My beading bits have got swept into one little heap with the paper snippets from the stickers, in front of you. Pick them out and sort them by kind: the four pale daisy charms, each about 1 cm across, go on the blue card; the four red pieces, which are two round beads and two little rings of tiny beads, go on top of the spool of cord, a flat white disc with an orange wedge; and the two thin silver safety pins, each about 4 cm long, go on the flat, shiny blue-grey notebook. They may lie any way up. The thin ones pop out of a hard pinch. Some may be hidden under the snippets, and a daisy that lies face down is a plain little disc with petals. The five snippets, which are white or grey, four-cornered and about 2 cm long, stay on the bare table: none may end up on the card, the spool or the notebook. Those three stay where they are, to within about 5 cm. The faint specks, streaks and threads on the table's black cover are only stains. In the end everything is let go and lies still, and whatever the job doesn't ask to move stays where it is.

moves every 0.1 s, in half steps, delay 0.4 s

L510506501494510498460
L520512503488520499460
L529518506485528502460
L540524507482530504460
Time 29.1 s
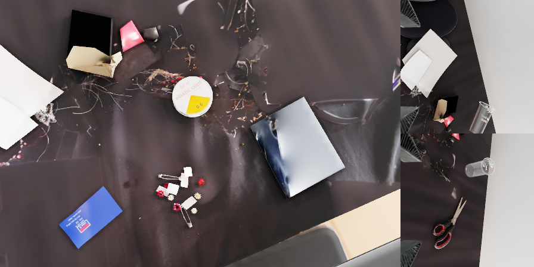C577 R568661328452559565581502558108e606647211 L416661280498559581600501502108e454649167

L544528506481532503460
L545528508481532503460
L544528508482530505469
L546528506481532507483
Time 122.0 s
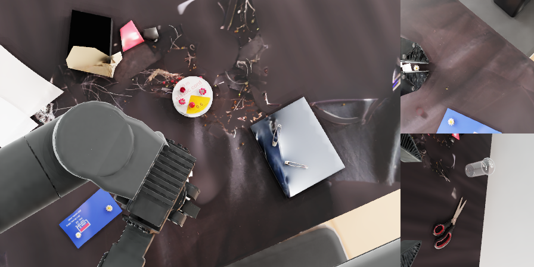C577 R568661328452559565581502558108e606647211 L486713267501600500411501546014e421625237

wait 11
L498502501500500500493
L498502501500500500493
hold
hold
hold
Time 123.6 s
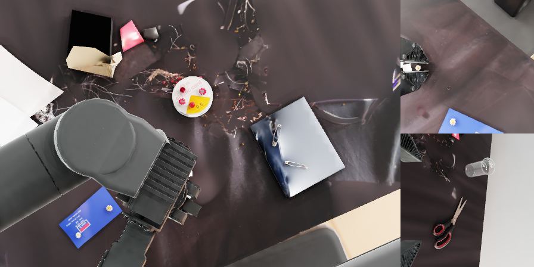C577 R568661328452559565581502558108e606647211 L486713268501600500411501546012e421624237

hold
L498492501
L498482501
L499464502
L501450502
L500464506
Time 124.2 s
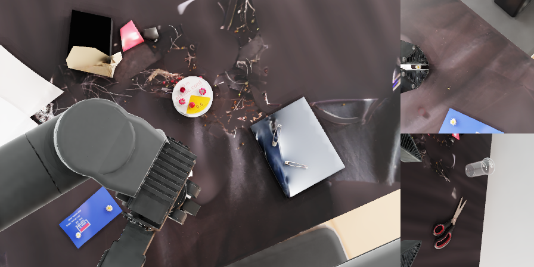C577 R568661328452559565581502558108e606647211 L486712268501600500411501546008e421624237

L500486506
hold
hold
hold
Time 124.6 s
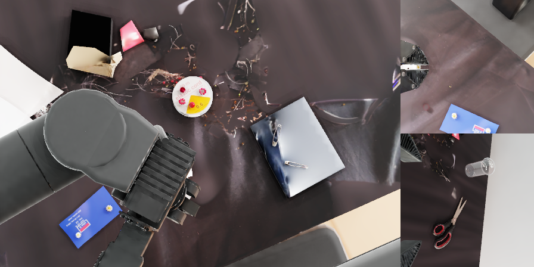C577 R568661328452559565581502558108e606647211 L486706267501600499411501546008e420622238

L478500496
L456502492
L439504488
L434504484
L446504485
L448504486
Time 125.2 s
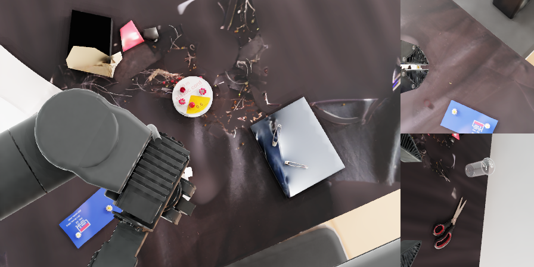C577 R568661328452559565581502558108e606647211 L483705267501600500411501546008e418621236

L446504485
L445504487
L471500492
L479500494
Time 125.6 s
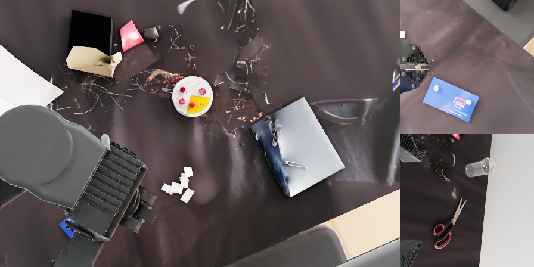C577 R568661328452559565581502558108e606647211 L471706264501600500411501546008e411618229

L477502494
L475502493
L489508495
L499514498
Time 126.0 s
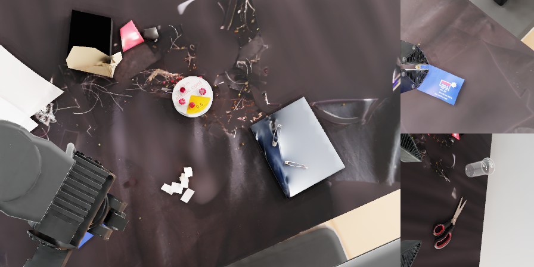C577 R568661328452559565581502558108e606647211 L462707262501600500411501546008e406615223

L502516499
L502514499
L501510498
L501510498
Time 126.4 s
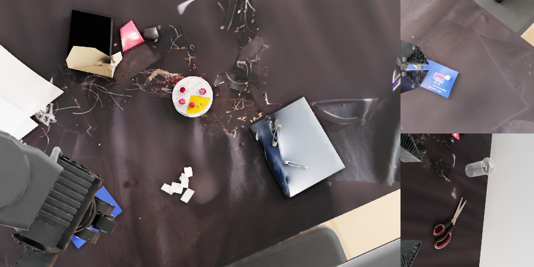C577 R568661328452559565581502558108e606647211 L458708262501600500411500546008e405614221

L502512499
L502512499
L501508498
L501504498
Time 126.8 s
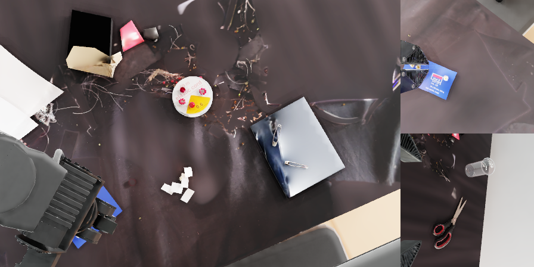C577 R568661328452559565581502558108e606647211 L458711262501600500411500546008e406616221

hold
hold
L501502498500500500506
L501502498500500500506
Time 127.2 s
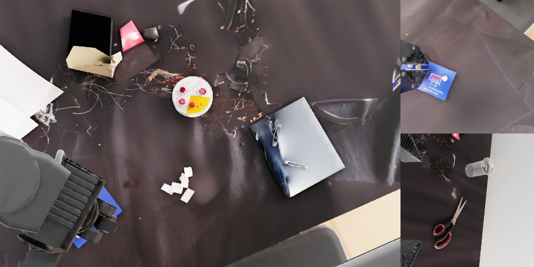C577 R568661328452559565581502558108e606647211 L458712262501600500411501546008e406616221

hold
hold
hold
hold
hold
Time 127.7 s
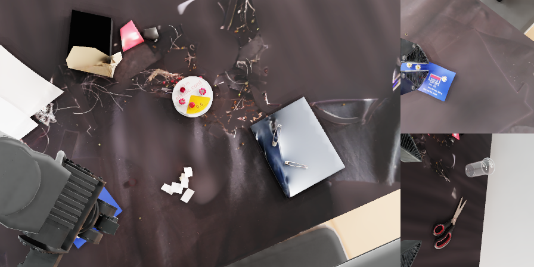C577 R568661328452559565581502558108e606647211 L458712261501600500411501546013e406616221

L500482500
L500466500
L502468509501490502500
L506480514501478502500
L516486517500468500500
L518486519500464500500
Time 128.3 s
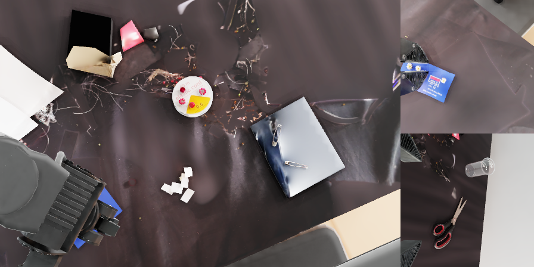C577 R568661328452559565581502558108e606647211 L459709261501600499411501546013e406616221

L519488520500462500500
L523488521500462500500
L526490519501462498500
L528490520501462498500
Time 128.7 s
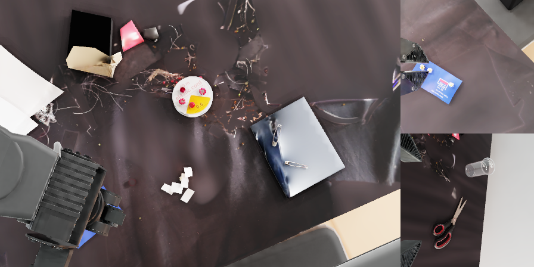C577 R568661328452559565581502558108e606647211 L462705264500600500403500526013e406615221

L526492519500462500500
L528494520500462500500
L526498518501462498500
L528498518501462498500
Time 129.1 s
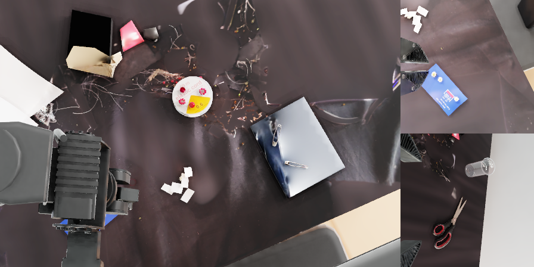C577 R568661328452559565581502558108e606647211 L466703268500600500400500497013e407617220

L526500518500462500500
L528500518501464498500
L528502518499464498500
L528504518498462499500
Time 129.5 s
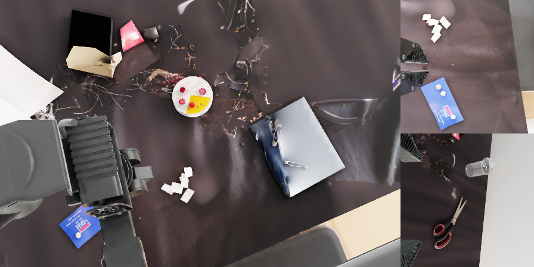C577 R568661328452559565581502558108e606647211 L470703272500600500404500472013e408621220

L528508520500462500500
L525508515501466498500
L516504509501478498500
L514504508500482500500
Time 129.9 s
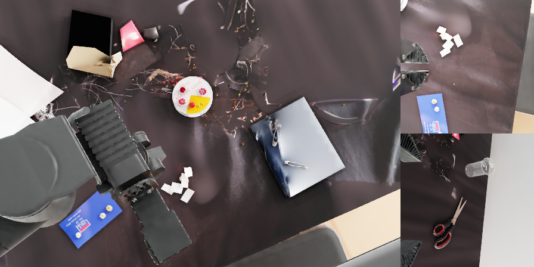C577 R568661328452559565581502558108e606647211 L476703276500600500418500443013e413626220

L514506510500482500500
L514508508498484499500
L508506508500484500500
L506504508500488500500e505498512
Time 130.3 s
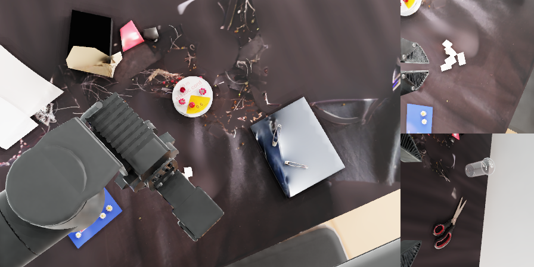C577 R568661328452559565581502558108e606647211 L479705278500600501429501430013e417631220

L507506504498488499500e503496513
L506504508500484500500
L507506506500484500500
L504506501500492500500
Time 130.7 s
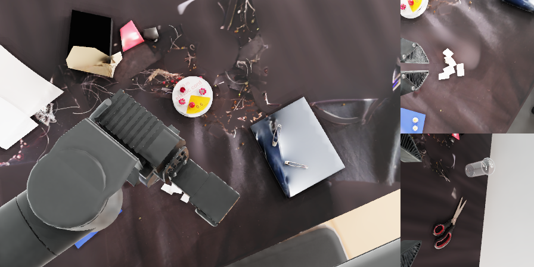C577 R568661328452559565581502558108e606647211 L482706280501600500439500421013e420634221

hold
hold
hold
L500510500
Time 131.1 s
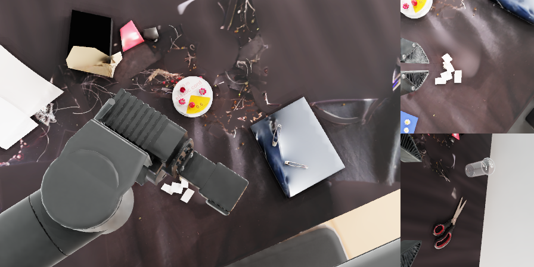C577 R568661328452559565581502558108e606647211 L483707281501600500446501416013e421634222

L502520499
L504522495
L503520497
L501516498
L501512498
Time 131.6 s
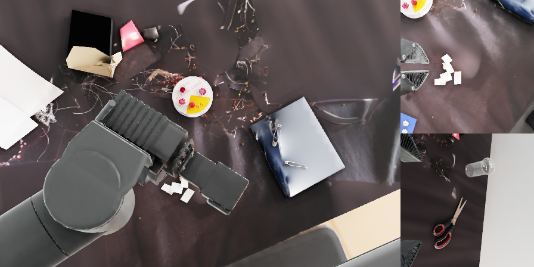C577 R568661328452559565581502558108e606647211 L483708281501600501446501416013e421634222

L502508499e497492512
L502504499e496490514
L502500499
L505500495
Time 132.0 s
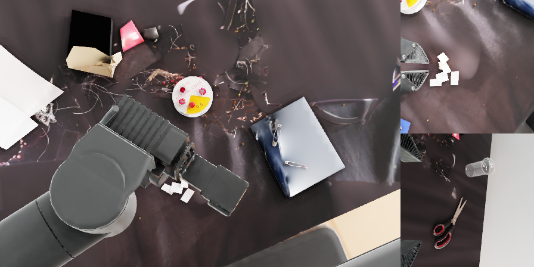C577 R568661328452559565581502558108e606647211 L483712281501600501446501416013e422635222

L510500492
L513500491
L515500490
L513500489
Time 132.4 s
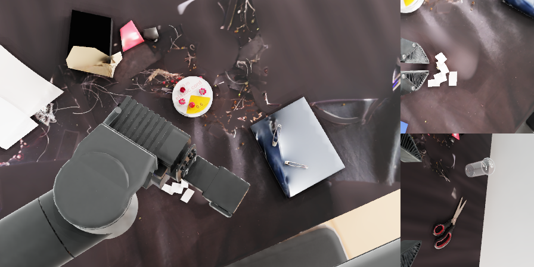C577 R568661328452559565581502558108e606647211 L484713281501600501447501416014e422634223

L515500490
L513500491e501496511
L513500491e501496513
L513500491
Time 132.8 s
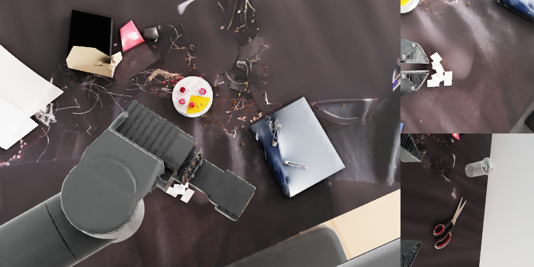C577 R568661328452559565581502558108e606647211 L486713279500600501447501416014e423635223

L510500494
L510502492
L510502492
L508502492
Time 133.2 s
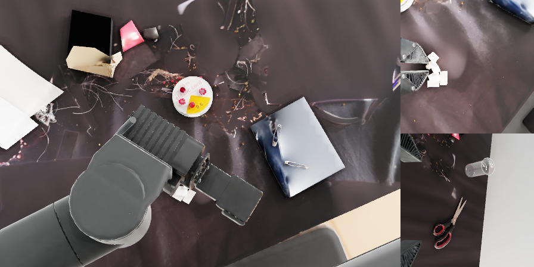C577 R568661328452559565581502558108e606647211 L488713278500600501447501415014e423635224

L506502493
L504502495e498496508
L504502495e498496508
L502502494
